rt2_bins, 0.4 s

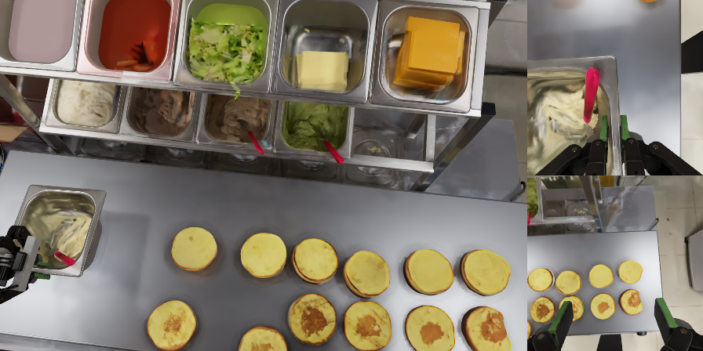R 351 -367 394, 49 -2 -87, -1 -100 2, 91. L 301 422 107, 7 -33 -94, -100 1 -8, 16. Camera 180 -2 926, 40 4 -92, 11 -99 0

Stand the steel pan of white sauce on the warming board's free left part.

0 128 128 128 128 128 128 0 127 133 113 128 128 128 255
